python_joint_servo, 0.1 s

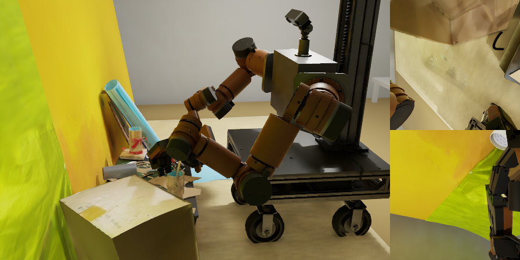R joints 153 -100 37 56 77 -45 20, 462 109 211, 88 44 20, 45 -89 -3, 0, tips -100 -87 134, -86 -94 125, -43 -76 99, -37 -90 42, -19 -109 36. L joints -116 -79 -112 97 -50 -93 -139, 447 225 184, -51 31 -81, 76 -27 -58, 151, tips -95 46 167, -181 205 115, -158 229 110, -37 91 42, -19 109 34. Camera 561 1713 911, -10 -93 -34, -99 10 0
right.servo_j([2.666, -1.750, 0.651, 0.970, 1.345, -0.792, 0.347])
right.gripper.move(0.000)
right.move_thumb(-0.100, -0.087, 0.134)
right.move_index(-0.086, -0.094, 0.125)
right.move_middle(-0.043, -0.076, 0.099)
right.move_ring(-0.037, -0.090, 0.042)
right.move_little(-0.019, -0.109, 0.036)
left.servo_j([-2.017, -1.381, -1.958, 1.701, -0.880, -1.631, -2.432])
left.gripper.move(0.151)
left.move_thumb(-0.095, 0.046, 0.167)
left.move_index(-0.181, 0.205, 0.115)
left.move_middle(-0.158, 0.229, 0.110)
left.move_ring(-0.037, 0.091, 0.042)
left.move_little(-0.019, 0.109, 0.034)

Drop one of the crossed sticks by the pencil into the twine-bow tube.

right.servo_j([2.672, -1.743, 0.617, 0.954, 1.388, -0.765, 0.330])
right.move_thumb(-0.099, -0.087, 0.134)
right.move_ring(-0.038, -0.091, 0.042)
right.move_little(-0.019, -0.109, 0.035)
left.gripper.move(0.150)
left.move_thumb(-0.094, 0.047, 0.167)
left.move_index(-0.181, 0.205, 0.114)
left.move_middle(-0.158, 0.229, 0.109)
left.move_little(-0.019, 0.110, 0.034)
